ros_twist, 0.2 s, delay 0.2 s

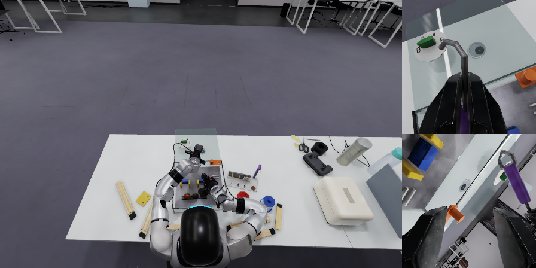R 329 -39 154, 76 30 -57, 32 59 74, 39. L 455 5 205, 81 -11 -58, -28 -94 -21, 4. Camera -108 13 1027, 65 -3 -76, -3 -100 2

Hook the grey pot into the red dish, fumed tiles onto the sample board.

right_twist: {linear: {x: 0.042, y: 0.067, z: 0.013}, angular: {x: -0.66, y: -0.28, z: 0.02}}
right_gripper: {position: 0.038}
left_twist: {linear: {x: -0.001, y: 0.001, z: -0.005}, angular: {x: 0.00, y: 0.01, z: 0.00}}
left_gripper: {position: 0.000}
